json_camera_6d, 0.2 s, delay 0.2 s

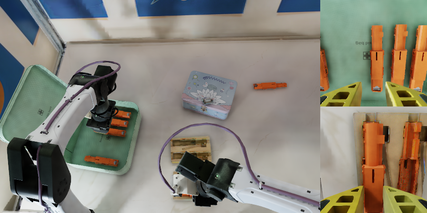R 119 261 763, -10 45 89, 4 -89 46, 18. L -189 61 849, -9 45 89, 19 -87 46, 24. Camera 856, -10 -45 -89
{"right": {"position": [0.119, 0.261, 0.763], "rotation": [-0.994, -0.083, -0.074, 0.040, -0.889, 0.456], "gripper": 0.018}, "left": {"position": [-0.189, 0.061, 0.849], "rotation": [-0.978, -0.207, 0.011, 0.189, -0.869, 0.458], "gripper": 0.024}}

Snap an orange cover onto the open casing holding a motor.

{"right": {"position": [0.136, 0.281, 0.784], "rotation": [-0.999, -0.034, 0.011, 0.035, -0.873, 0.486], "gripper": 0.003}, "left": {"position": [-0.189, 0.061, 0.849], "rotation": [-0.978, -0.208, 0.011, 0.189, -0.868, 0.458], "gripper": 0.023}}
